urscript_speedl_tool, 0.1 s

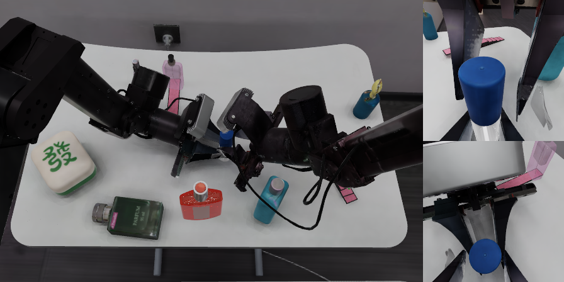R 36 616 312, -69 62 37, 49 2 87, 37. L 31 655 319, 94 26 -24, -25 0 -97, 24. Camera 691, 1 89 45, 100 -1 0

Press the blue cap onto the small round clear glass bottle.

speedl(in_tool([0.000, 0.000, 0.000, 0.00, 0.00, 0.00]), a=5) # right
rq_move(143) # right
speedl(in_tool([0.000, 0.000, 0.000, 0.00, 0.00, 0.00]), a=5) # left
rq_move(218) # left
